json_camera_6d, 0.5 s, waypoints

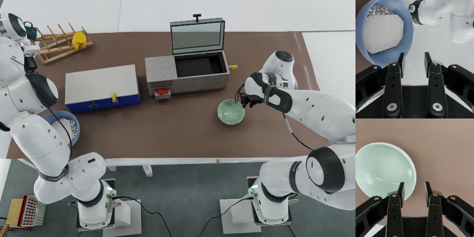R 334 -63 1216, -16 47 87, 98 -3 19, 35. L -592 -96 1086, 31 94 12, 21 6 -98, 32. Camera 1163, 0 -44 -90
{"right": {"position": [0.334, -0.063, 1.216], "rotation": [-0.111, -0.885, 0.453, 0.981, -0.026, 0.190], "gripper": 0.035}, "left": {"position": [-0.592, -0.096, 1.086], "rotation": [0.926, -0.330, 0.183, 0.213, 0.058, -0.975], "gripper": 0.032}}

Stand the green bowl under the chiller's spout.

{"right": {"position": [0.327, -0.044, 1.246], "rotation": [-0.110, -0.890, 0.443, 0.980, -0.024, 0.196], "gripper": 0.036}, "left": {"position": [-0.593, -0.093, 1.084], "rotation": [0.928, -0.324, 0.186, 0.216, 0.060, -0.975], "gripper": 0.032}}
